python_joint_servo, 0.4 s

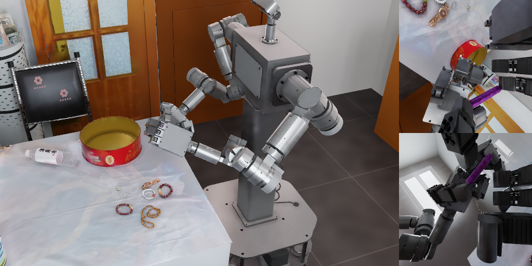R joints -103 122 -149 114 128 71 132, 436 15 250, 26 85 45, -42 -32 85, 37, tips -60 -68 136, -67 -111 133, -44 -130 133, -5 -90 64. L joints -141 -75 -146 -94 -105 -91 12, 451 41 258, -15 -89 -44, 98 -19 5, 54, tips -57 77 132, -70 146 128, -38 150 126, -11 105 32. Torso joints 14. Base. Camera 818 1500 1271, -28 -78 -56, -94 33 0
right.servo_j([-1.800, 2.121, -2.594, 1.996, 2.227, 1.242, 2.306])
right.gripper.move(0.037)
right.move_thumb(-0.060, -0.068, 0.136)
right.move_index(-0.067, -0.111, 0.133)
right.move_middle(-0.044, -0.130, 0.133)
right.move_ring(-0.005, -0.090, 0.064)
left.servo_j([-2.463, -1.301, -2.551, -1.635, -1.840, -1.589, 0.207])
left.gripper.move(0.054)
left.move_thumb(-0.057, 0.077, 0.132)
left.move_index(-0.070, 0.146, 0.128)
left.move_middle(-0.038, 0.150, 0.126)
left.move_ring(-0.011, 0.105, 0.032)
torso.move(0.014)
base.move(0.000, 0.000, 0.000)

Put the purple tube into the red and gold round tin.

right.servo_j([-1.705, 2.162, -2.610, 1.890, 2.232, 1.301, 2.383])
right.gripper.move(0.038)
right.move_thumb(-0.060, -0.068, 0.135)
left.servo_j([-2.462, -1.301, -2.551, -1.633, -1.840, -1.591, 0.207])
left.gripper.move(0.051)
left.move_thumb(-0.057, 0.077, 0.133)
left.move_index(-0.069, 0.146, 0.128)
left.move_middle(-0.038, 0.151, 0.126)
